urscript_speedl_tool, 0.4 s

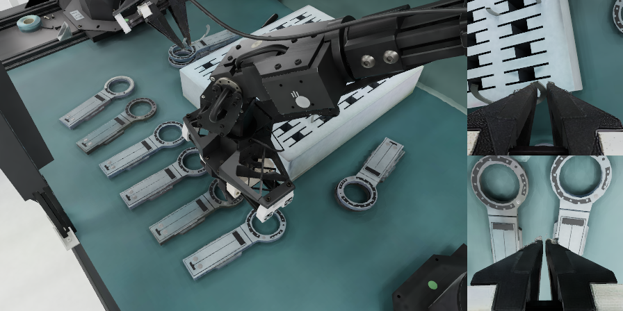R -7 427 288, -5 100 7, 62 8 -78, 0. L -90 398 585, 49 79 -36, -83 30 -48, 6. Camera 510, -1 77 64, 100 1 0

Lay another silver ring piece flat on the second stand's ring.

speedl(in_tool([0.000, 0.000, 0.000, 0.00, 0.00, 0.00]), a=5) # right
rq_move(255) # right
speedl(in_tool([-0.005, 0.212, 0.032, -0.40, -1.54, 0.20]), a=5) # left
rq_move(255) # left
